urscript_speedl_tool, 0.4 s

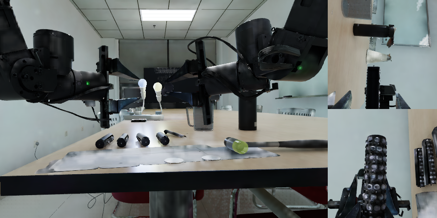R 16 -37 465, -86 9 51, 9 100 -4, 20. L -67 -39 492, 73 1 68, -1 -100 2, 41. Camera 97, 0 2 100, 100 1 0

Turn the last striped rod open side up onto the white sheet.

speedl(in_tool([-0.028, -0.008, 0.019, 0.13, -0.05, 0.03]), a=5) # right
rq_move(255) # right
speedl(in_tool([-0.001, 0.000, 0.010, 0.00, 0.00, 0.00]), a=5) # left
rq_move(135) # left
